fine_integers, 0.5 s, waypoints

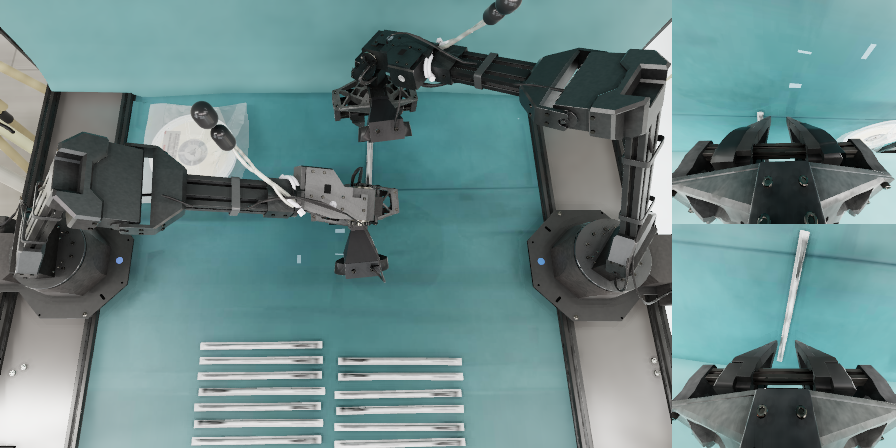R 282 -81 46, -5 -1 -100, -13 99 -1, 26. L 116 -41 38, 34 6 -94, -10 99 3, 25. Camera -156 -16 796, 29 1 -96, 1 -100 -1
28247,-8058,4554,2083,-30814,147,2615,11598,-4070,3798,-1393,27900,621,2502

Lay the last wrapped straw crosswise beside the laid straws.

29892,-8333,4573,-270,-30479,30,2670,16253,-7040,4612,145,27495,-122,2616
